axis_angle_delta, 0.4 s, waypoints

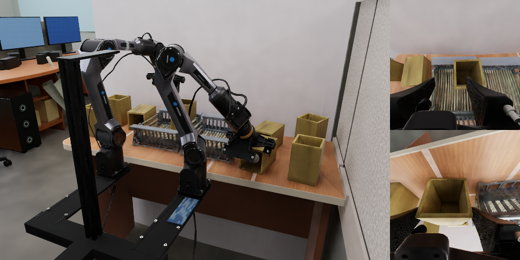R 182 -303 78, 66 -13 -74, 20 98 1, 100. L 356 104 213, 56 2 -83, 1 -100 -2, 66. Camera -770 -462 515, 87 35 -36, 37 -93 0

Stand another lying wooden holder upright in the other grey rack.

right position: 0.0 0.0 -0.1; rotation: -0.40 0.29 0.87 0.2; gripper: 5.9
left position: -0.6 5.8 1.0; rotation: -0.31 0.92 -0.23 1.3; gripper: 3.8
